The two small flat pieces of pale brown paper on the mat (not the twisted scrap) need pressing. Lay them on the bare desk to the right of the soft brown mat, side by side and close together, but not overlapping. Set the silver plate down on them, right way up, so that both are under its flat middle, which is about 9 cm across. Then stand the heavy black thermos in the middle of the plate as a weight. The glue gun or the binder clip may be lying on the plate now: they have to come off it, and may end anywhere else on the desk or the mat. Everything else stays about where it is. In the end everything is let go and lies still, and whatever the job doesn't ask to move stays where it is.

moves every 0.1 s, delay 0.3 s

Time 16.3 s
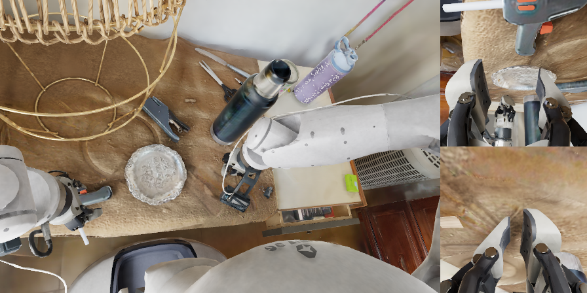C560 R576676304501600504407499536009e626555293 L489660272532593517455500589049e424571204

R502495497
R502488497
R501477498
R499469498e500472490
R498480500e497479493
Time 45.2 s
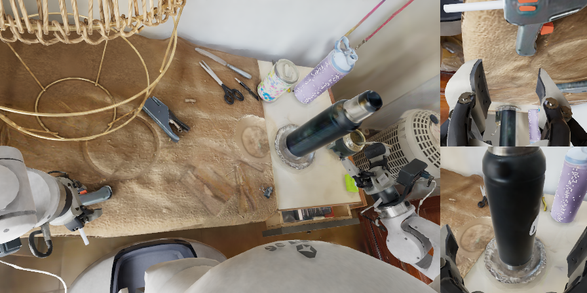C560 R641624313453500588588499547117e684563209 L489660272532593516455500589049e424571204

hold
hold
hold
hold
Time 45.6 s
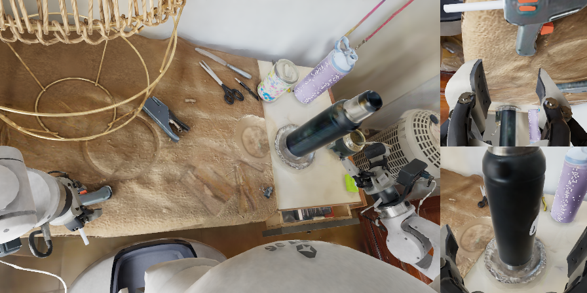C560 R641624313453500588588499547117e684563209 L489660272532593516455500589049e424571204

hold
hold
hold
hold
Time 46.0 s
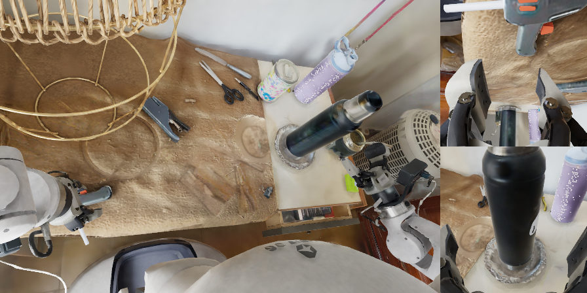C560 R641624313453500588588499547117e684563209 L489660272532593516455500589049e424571204

hold
hold
hold
hold
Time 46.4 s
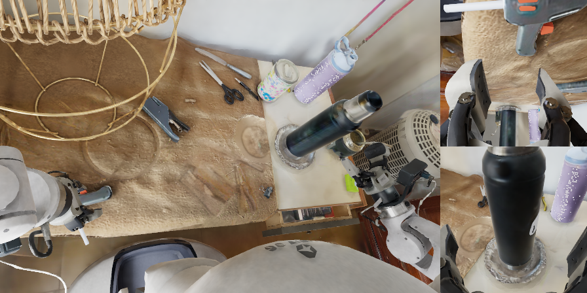C560 R641624313453500588588500547117e684563209 L489660272532593516455500589049e424571204

done
